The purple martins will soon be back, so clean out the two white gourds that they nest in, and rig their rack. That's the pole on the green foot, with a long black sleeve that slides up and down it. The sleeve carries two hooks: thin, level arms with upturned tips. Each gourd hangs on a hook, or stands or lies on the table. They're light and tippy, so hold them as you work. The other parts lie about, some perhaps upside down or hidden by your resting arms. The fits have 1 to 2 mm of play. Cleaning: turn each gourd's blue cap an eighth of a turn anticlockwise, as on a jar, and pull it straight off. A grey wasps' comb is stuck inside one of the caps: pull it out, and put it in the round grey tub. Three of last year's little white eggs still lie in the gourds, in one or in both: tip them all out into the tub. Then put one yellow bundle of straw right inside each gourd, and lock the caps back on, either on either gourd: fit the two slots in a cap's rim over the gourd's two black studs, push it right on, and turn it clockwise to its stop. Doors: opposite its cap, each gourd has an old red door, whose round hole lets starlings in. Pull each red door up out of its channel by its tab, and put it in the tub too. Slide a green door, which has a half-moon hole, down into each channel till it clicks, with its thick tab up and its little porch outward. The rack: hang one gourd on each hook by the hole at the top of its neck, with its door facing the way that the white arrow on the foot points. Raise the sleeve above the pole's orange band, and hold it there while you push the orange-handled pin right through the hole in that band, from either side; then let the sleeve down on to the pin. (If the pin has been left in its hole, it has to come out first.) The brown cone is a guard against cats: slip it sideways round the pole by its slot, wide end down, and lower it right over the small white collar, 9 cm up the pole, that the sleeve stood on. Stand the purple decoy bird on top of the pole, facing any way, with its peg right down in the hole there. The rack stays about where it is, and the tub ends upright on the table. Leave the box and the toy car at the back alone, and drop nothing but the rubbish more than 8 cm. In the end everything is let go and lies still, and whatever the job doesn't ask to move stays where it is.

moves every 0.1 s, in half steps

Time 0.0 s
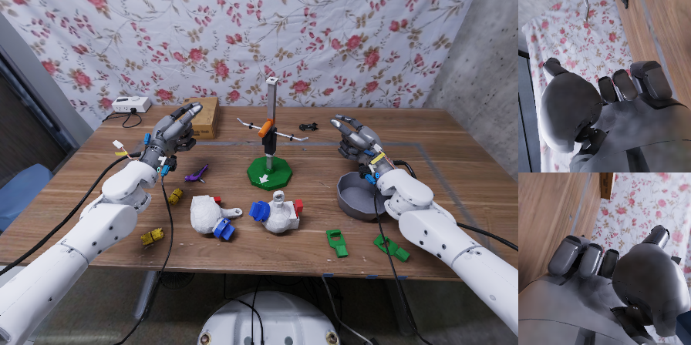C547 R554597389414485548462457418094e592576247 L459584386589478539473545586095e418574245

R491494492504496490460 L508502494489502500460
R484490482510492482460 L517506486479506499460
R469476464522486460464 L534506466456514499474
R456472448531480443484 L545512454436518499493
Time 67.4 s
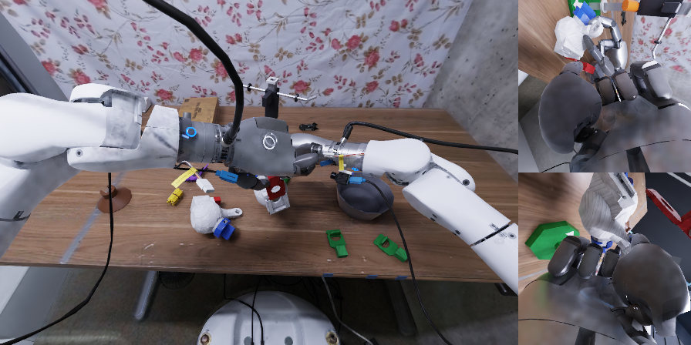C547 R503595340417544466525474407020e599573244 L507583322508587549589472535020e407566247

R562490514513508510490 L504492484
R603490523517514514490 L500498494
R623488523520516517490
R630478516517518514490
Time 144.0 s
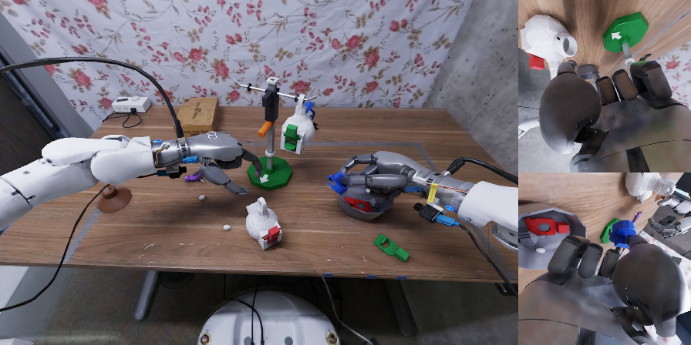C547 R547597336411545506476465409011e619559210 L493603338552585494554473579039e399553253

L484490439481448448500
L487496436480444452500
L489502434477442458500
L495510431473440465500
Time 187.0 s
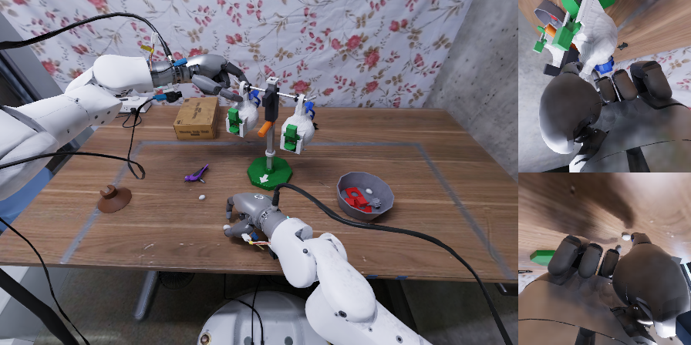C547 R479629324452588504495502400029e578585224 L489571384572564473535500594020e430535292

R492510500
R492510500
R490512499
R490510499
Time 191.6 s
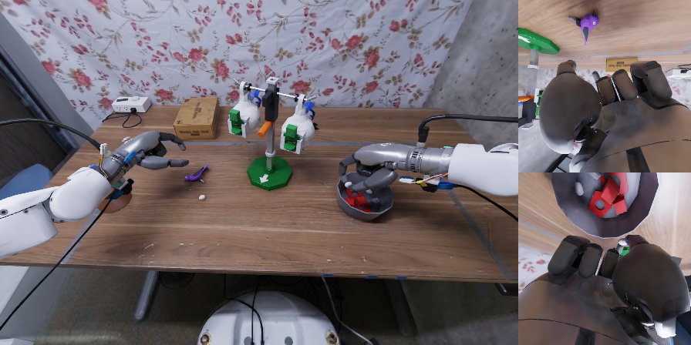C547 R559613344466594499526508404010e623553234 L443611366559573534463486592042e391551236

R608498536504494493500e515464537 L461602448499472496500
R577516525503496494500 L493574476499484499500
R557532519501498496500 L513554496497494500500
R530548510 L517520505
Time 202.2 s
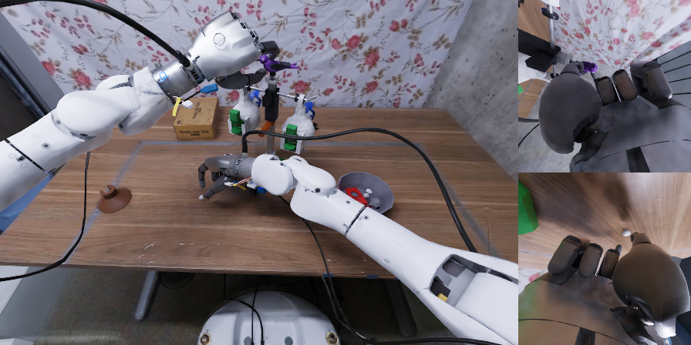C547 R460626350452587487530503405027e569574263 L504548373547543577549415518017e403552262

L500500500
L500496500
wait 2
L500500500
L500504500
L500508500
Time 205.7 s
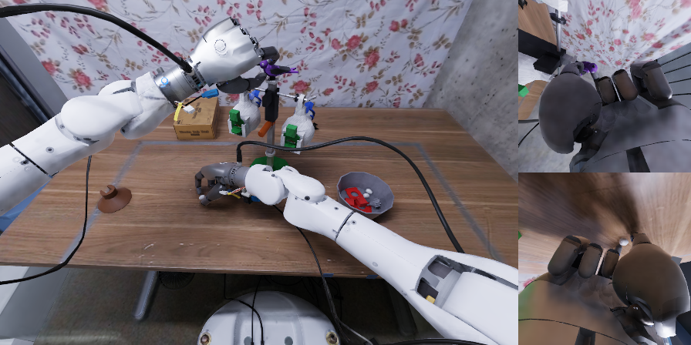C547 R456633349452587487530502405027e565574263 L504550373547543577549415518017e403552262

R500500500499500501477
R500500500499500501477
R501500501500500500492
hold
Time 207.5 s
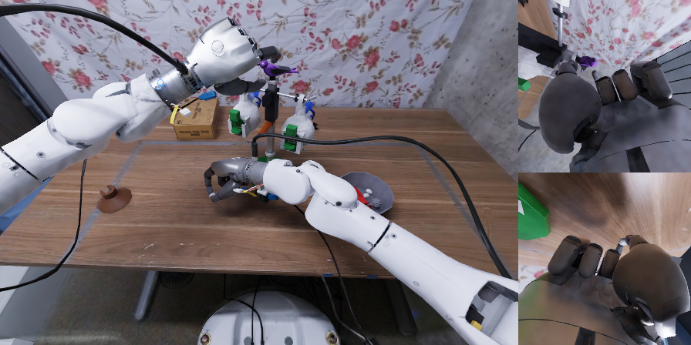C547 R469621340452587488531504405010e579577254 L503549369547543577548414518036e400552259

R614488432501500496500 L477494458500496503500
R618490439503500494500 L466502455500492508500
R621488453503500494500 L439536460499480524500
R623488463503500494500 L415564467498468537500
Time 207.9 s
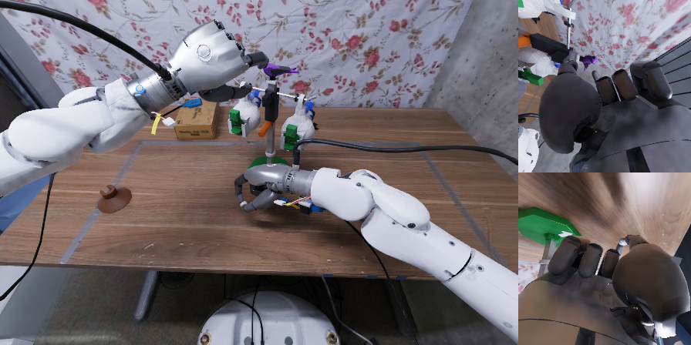C547 R491617331454588490531506405010e598574242 L494551363534546582554419523036e392547249

R628488480506500494500 L402584468498464542500
R630488490507500493500 L403588464498464542500
R634490500506502491500 L403590464496462544500
R633488501504502493500e580426472 L406588464496462544500
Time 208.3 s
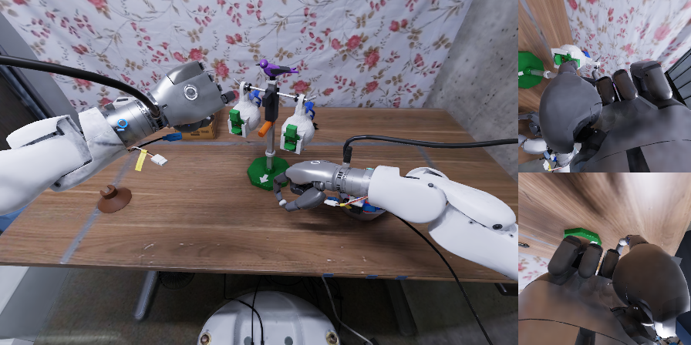C547 R515613330457590494531509405010e614564234 L473566359495551586567438541036e384538236

R633488504504500493500e575422475 L409588464496464544500e488486452
R634490506506500491500 L411586466496464541500e498510456
R633496518506502491500 L409586467496462538500
R630502527506500491500 L411586468496462538500
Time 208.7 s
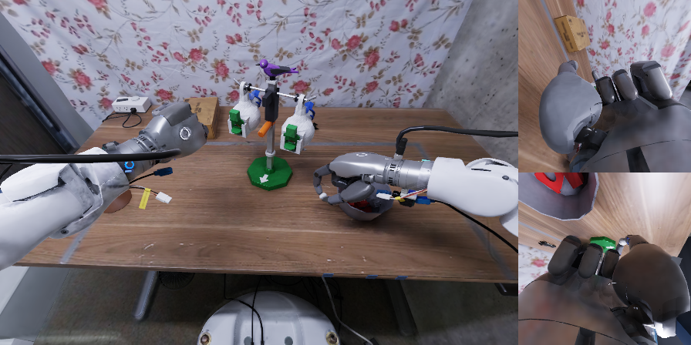C547 R540610332460592498533512406010e625551231 L453582354457543579568459560036e384538229

R624506545506500491500 L413584468496462538500
R619506561506502491500 L415584470496462538500e528568474
R603510567507504493500 L413584474496462538500e537578477
R590516566507502496500 L411586474498460537500
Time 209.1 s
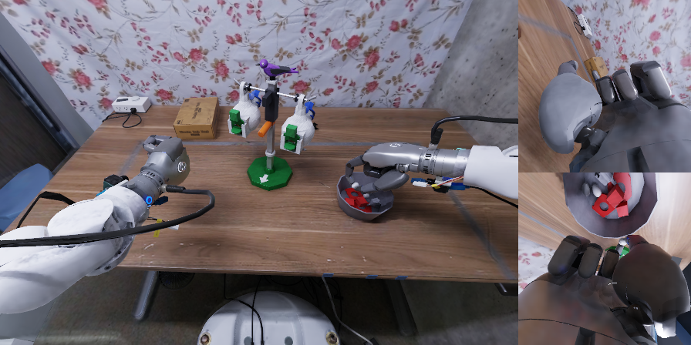C547 R561612342465594502534514407010e626547236 L434597349426526562558478578036e389550226

R563530547 L412586475499462538500
R547536538503502497500 L415584478499462538500
R526546522 L412582481498462537500
R513554513 L415580484498462537500
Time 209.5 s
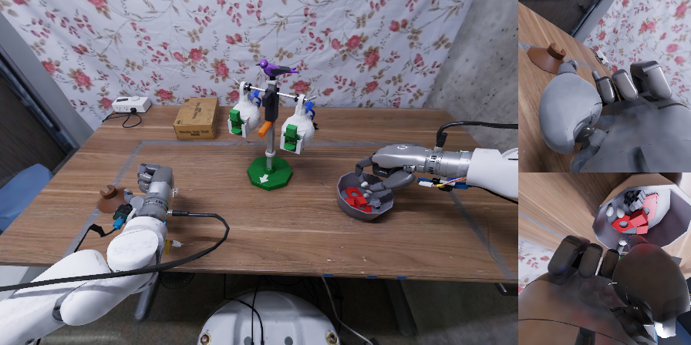C547 R570620348467594504534516407010e623550242 L415613344408503540539493592036e398562226

R506544506 L426566495499474524500
R501526504 L442552505499484513500
R499508504 L456526510501492507500
R497504500 L472514509
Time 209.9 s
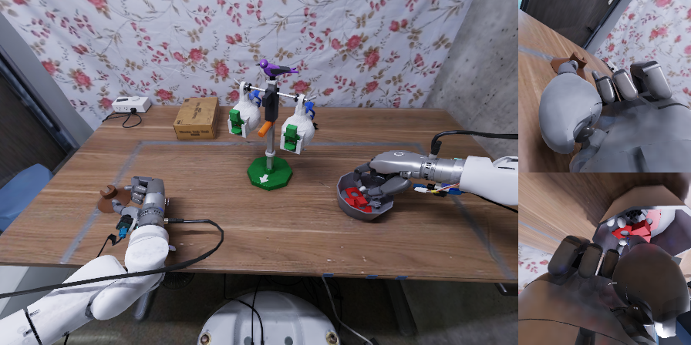C547 R570625349466594504533516407010e621553244 L404622344405494530530496595036e403568228

L489504506
L496498504
L499496504
L499496504
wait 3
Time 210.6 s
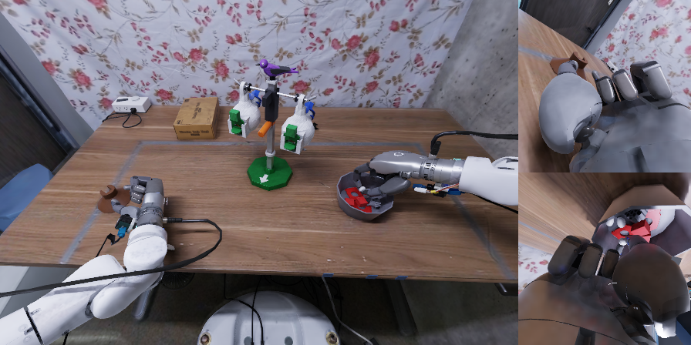C547 R570625349466594504533516407010e621553244 L403622345405494530530496595036e403568228

hold
hold
R500500500500500500523 L489502500500500500517
R500500500500500500523 L477506503501500499517
R501490501500500500513 L470506505501498499509
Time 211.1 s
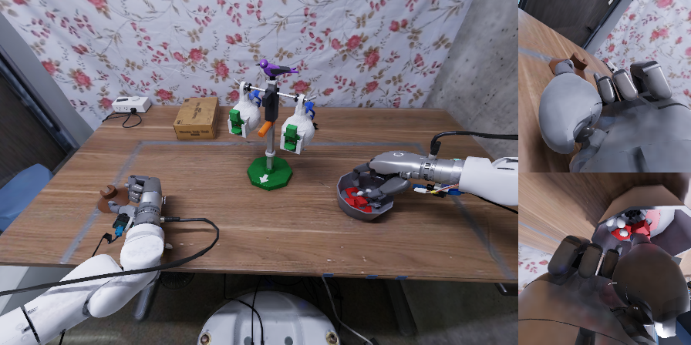C547 R570625349466594504533515407026e621552244 L401623346405494530530495595051e403567228

R503478500 L470508502
R504464501 L472504503
R507458501 L470504505
R507456501 L475502503
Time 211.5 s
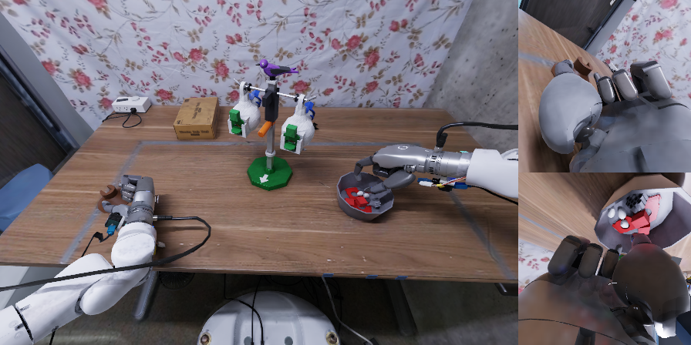C547 R570618349466594503533516407026e623550242 L396624347405495529530495595052e402566228

R508456500 L480502503
R506462500 L486500503
R506468500 L489500500
R504482499 L494498500
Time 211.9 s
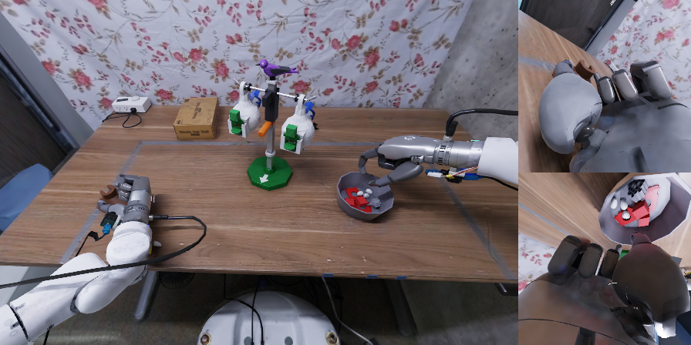C547 R571612349466594504533516407026e625547241 L393624347405494529529495595052e401566229

R503492500
hold
hold
hold
L499500499500500500460
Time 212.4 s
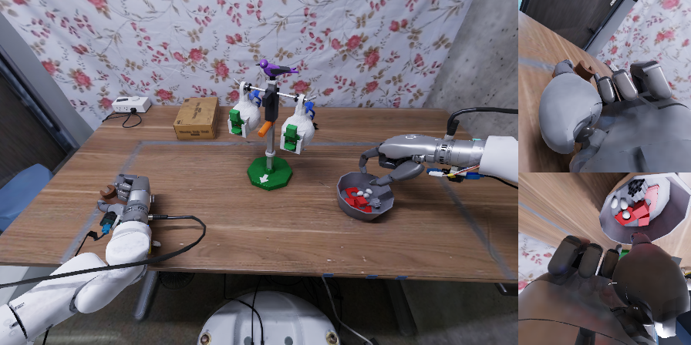C547 R571611349466594504533515407026e625547241 L393624347405494529529495595044e401566229

L500500500500500500460
L500500500500500500469
L500500500500500500469
L500500500500500500469
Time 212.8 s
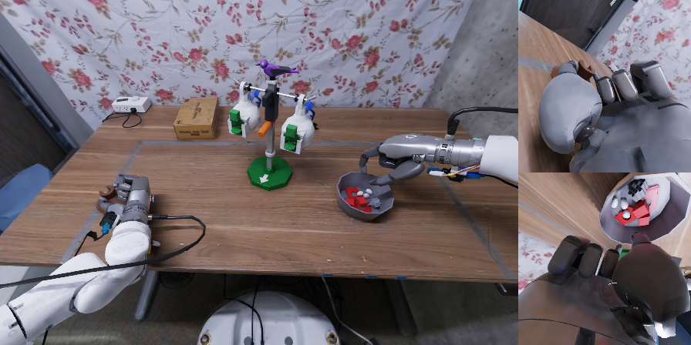C547 R571611349466594504533516407026e625547241 L393624347404494529529495595036e401565229

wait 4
R513492513500508508500 L500494500
R524484524499514516500 L500488500
R556470549499530530500 L500470500
R576456569498542542500 L500454500
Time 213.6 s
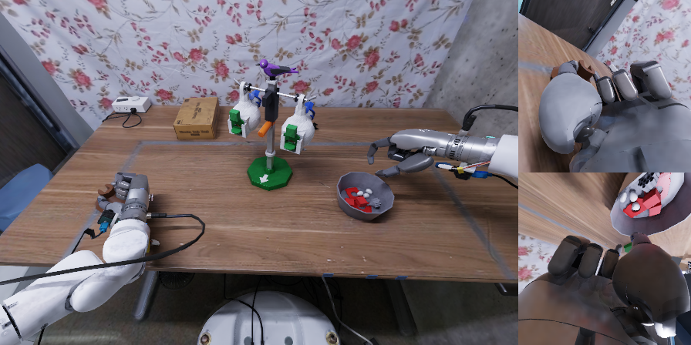C547 R578606355452588509517519403026e624548241 L393621347404495529529496596036e399564228

R591450581498548548500 L544454504501520501490
R591452581498550551500 L588462508501538501490
R561468557500534534500 L617476503499550499490
R531488528499516516500 L624480502499554499490
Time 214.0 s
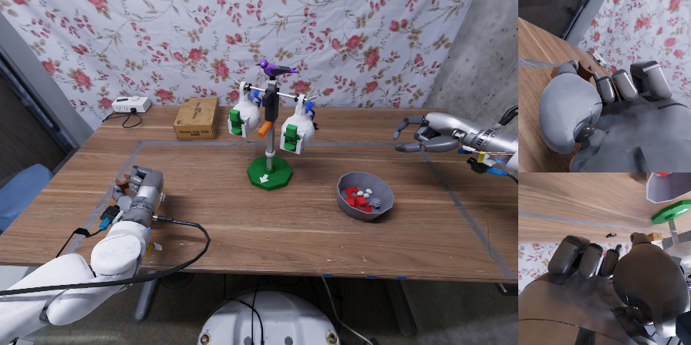C547 R592598368434572523485518403026e622552243 L411613349416495553553495584036e394558226

R509494511500506506500 L626478503500554500490
R506496506 L626480503500554500490
L626478503500554500490
L625476504501554501490
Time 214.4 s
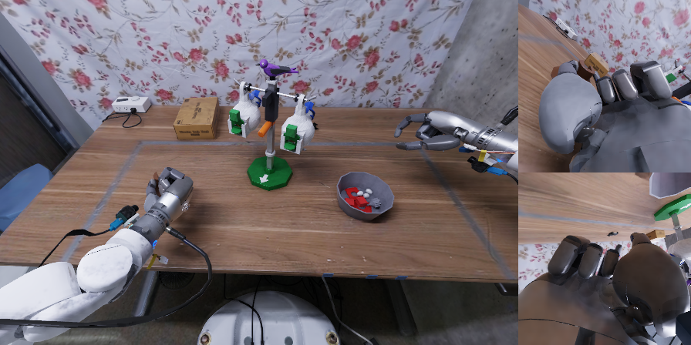C547 R593597369434571524483518403026e622552243 L437610349442496581581495558036e390552226

L625472510501554501490
L623472511501554501490
L625470513503552500490
L623470514503552500490
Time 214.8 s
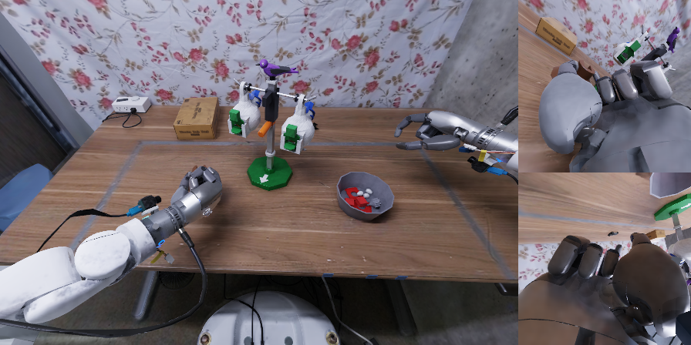C547 R593597369434571525483518403026e622552243 L463606350477496597597495522036e389551230

L623470517501552499490
L625466521503552497490
L622466524504550499490
L620466526504548499490
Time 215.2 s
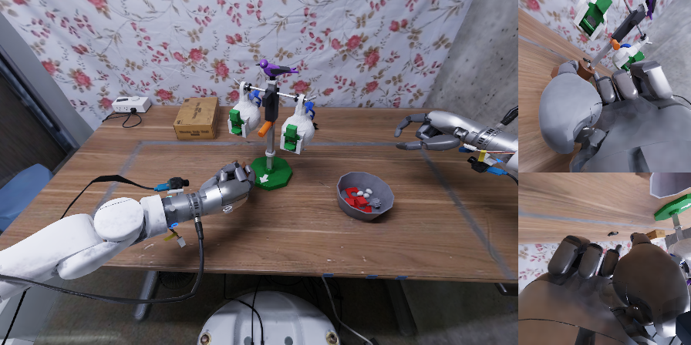C547 R593597369434571525483518403027e622552243 L488603352515497599599495485035e394555239

L592470537503532497490
L564474549503516497490
L534484542503506497490
L520490531
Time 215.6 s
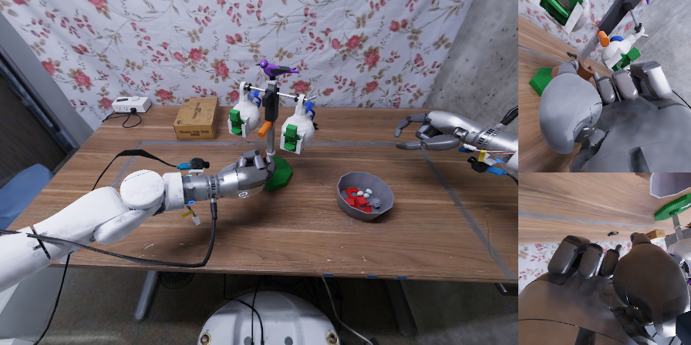C547 R593597369434571525483518403027e622552243 L498600358526495597596494474035e400559248

L510494515
L506496506e500494511
Le497492509
hold
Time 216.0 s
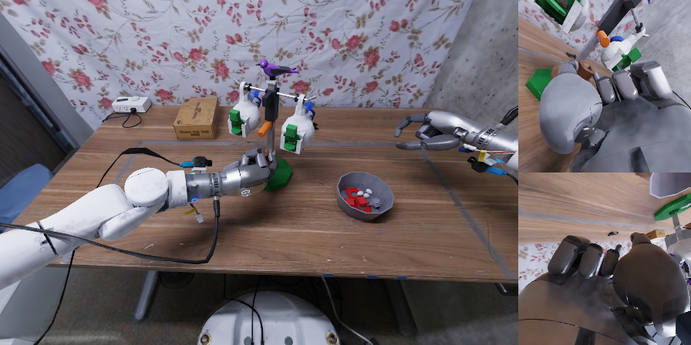C547 R593597369434571525483518403027e622552243 L500600359526495596596494474035e401559250

L499496504
L500496503
hold
hold
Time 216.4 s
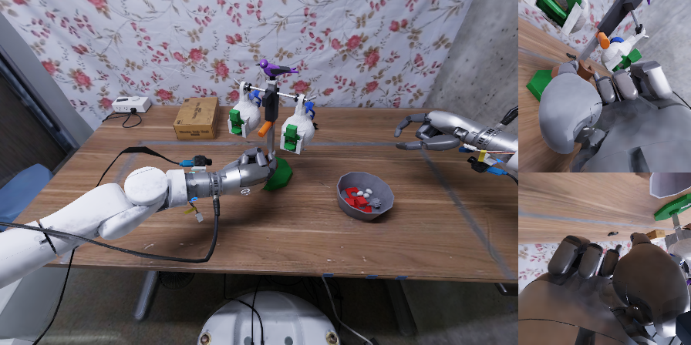C547 R593597369434571525483518403027e622552243 L500599360526495596596494474035e401558250

hold
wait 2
L501496504
L503494508501498501490
L506494511
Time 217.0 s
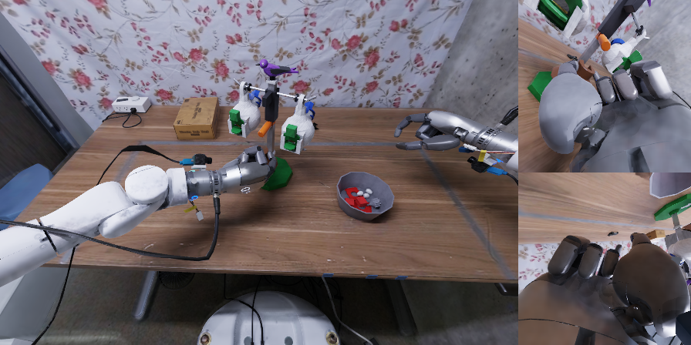C547 R593597369434571525483518403027e622552243 L499599361525495597597494475035e401558251

L510496513
L510496510
L507500510
L509502511
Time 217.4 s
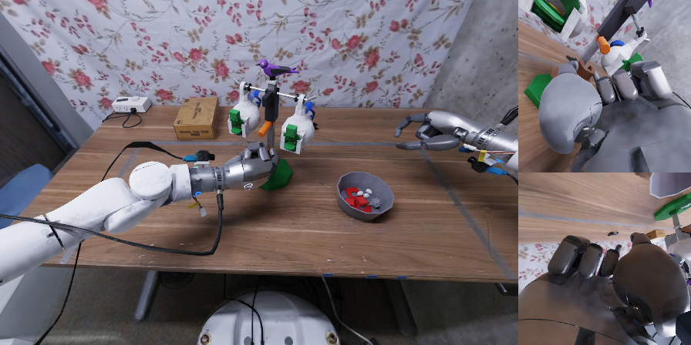C547 R593597369434571525483518403027e622552243 L501598363525494597597494475035e402559252

L506502511
L507502513
L507502513
L509502511e504494518
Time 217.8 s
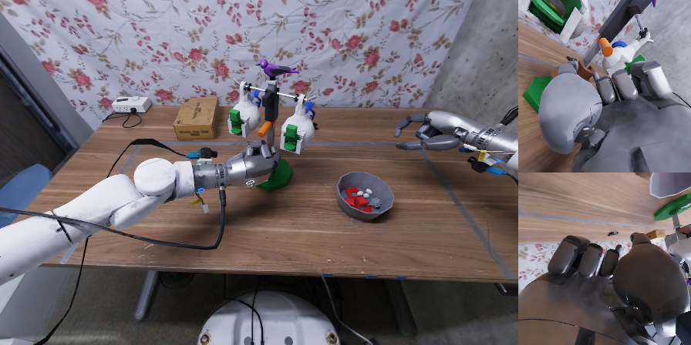C547 R593597369434571525483518403027e622552243 L502598365525494597597494475035e404559254

L507504510e504494518
L507504513
L504504513
L507506510
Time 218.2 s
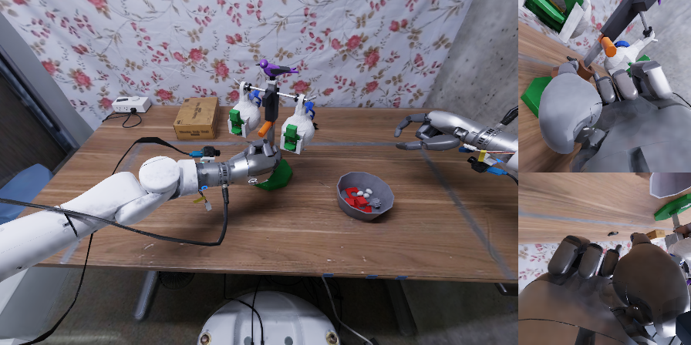C547 R593597369434571525483518403027e622552243 L503599367525494597597494475035e405559257

L507508510
L506508508
L506508508
L506510511
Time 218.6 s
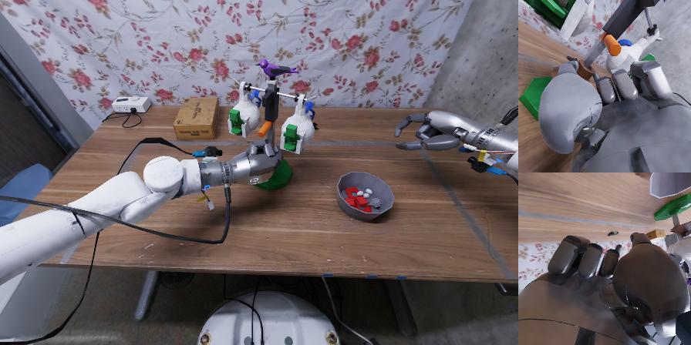C547 R593597369434571525483518403027e622552243 L504601369525494597597494475035e407560258

L504510510
L504508510
L506508511e509496517
L506508508e506494517
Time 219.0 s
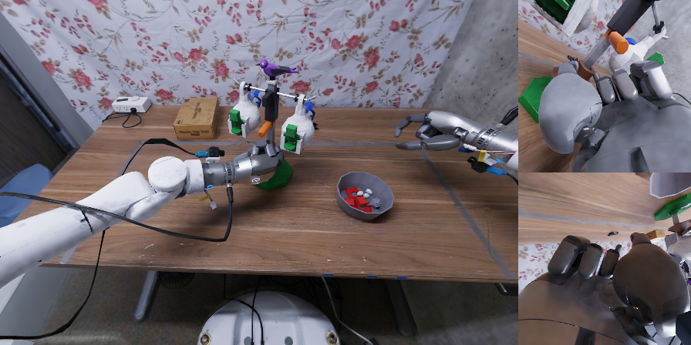C547 R593597369434571525483518403027e622552243 L505602371525494597597494475035e409560260

L506506508
L504506510
L504506510
L506508508
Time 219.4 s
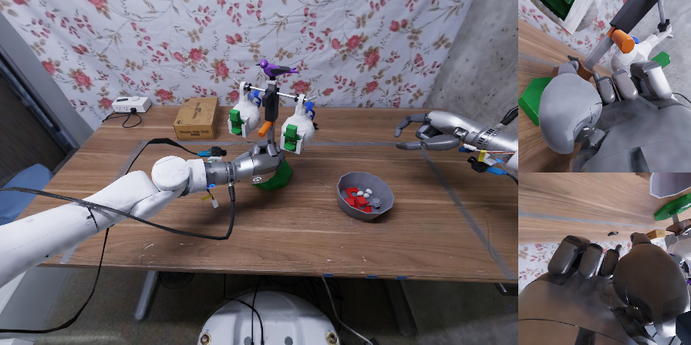C547 R593597369434571525483518403027e622552243 L505603372525494597597494475035e410560262

L503510506
L501512504
L501514501
L501516501
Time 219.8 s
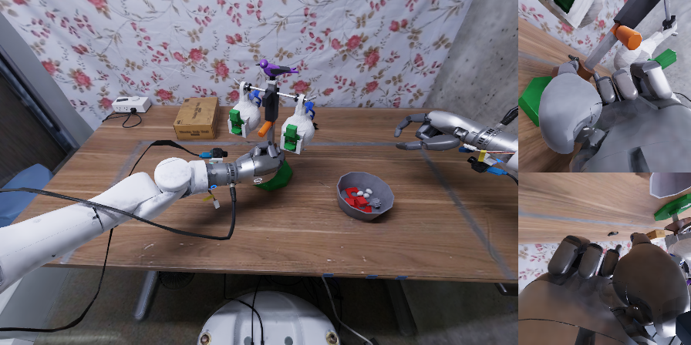C547 R593597369434571525483518403027e622552243 L506605373525494597597494475035e412561263

L500512500
L500506500e499494507
Le499494507
hold
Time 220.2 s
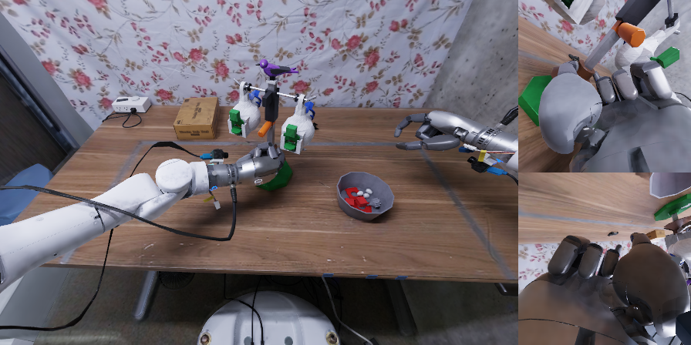C547 R593597369434571525483518403027e622552243 L506606373525494597597494475035e412560263

hold
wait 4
L500502500500500500524
L500502500500500500524
L500502500500500500518
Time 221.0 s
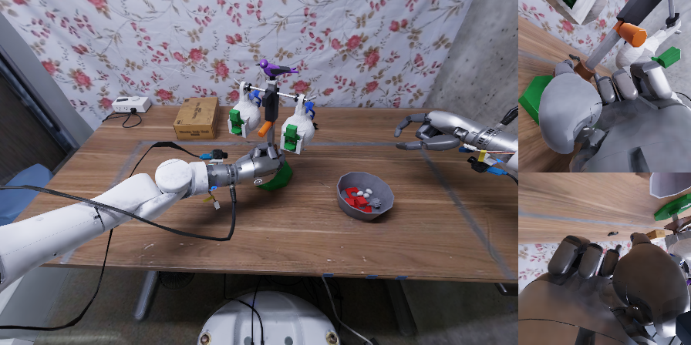C547 R593597369434571525483518403027e622552243 L506606373525494597597494475051e412560263

hold
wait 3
L500500497
L499498496
L498498484
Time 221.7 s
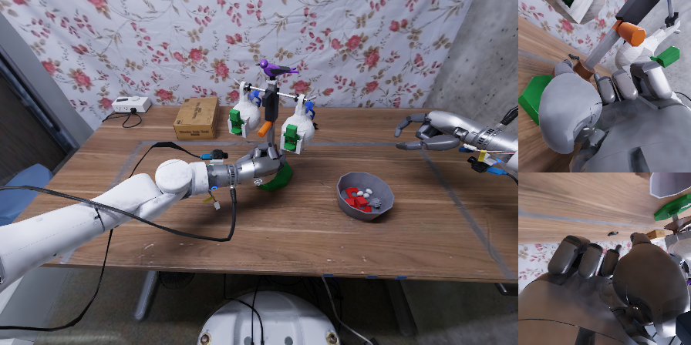C547 R593597369434571525483518403027e622552243 L506606373525494597597494474052e411560263

L497496475
L494498458
L490496448
L472490422
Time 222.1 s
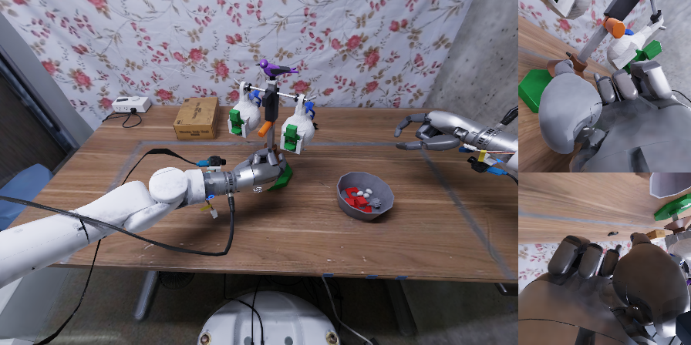C547 R593597369434571525483518403027e622552243 L505604364525494597596494474052e405558257

L455482403
L439480390e416440432
L434480388e420430430
L447486411
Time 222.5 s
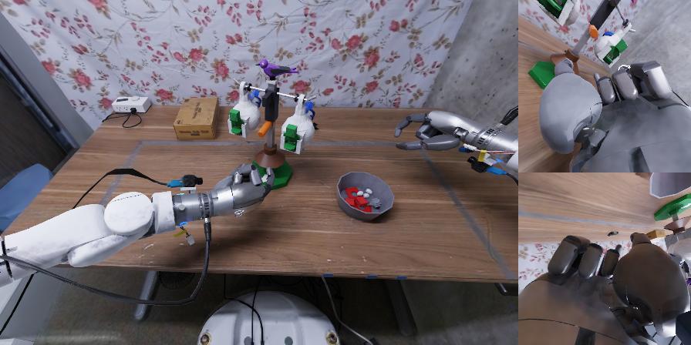C547 R593597369434571525483518403027e622552243 L496599345525493597596494474052e392549246

L464494437
L481496470
L493498490
hold
